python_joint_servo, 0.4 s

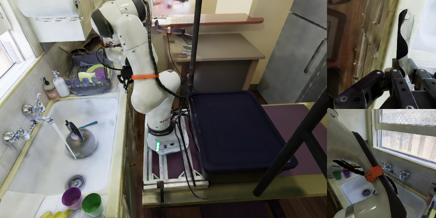R joints -40 27 -26 -128 52 148 -33, 228 -497 76, 23 1 -97, 94 24 23, 18. Camera 4 626 862, -4 -74 -67, -100 5 0
arm.servo_j([-0.706, 0.464, -0.453, -2.227, 0.902, 2.587, -0.582])
arm.gripper.move(0.018)

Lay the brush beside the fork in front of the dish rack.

arm.servo_j([-0.771, 0.614, -0.441, -1.998, 0.946, 2.473, -0.438])
arm.gripper.move(0.000)
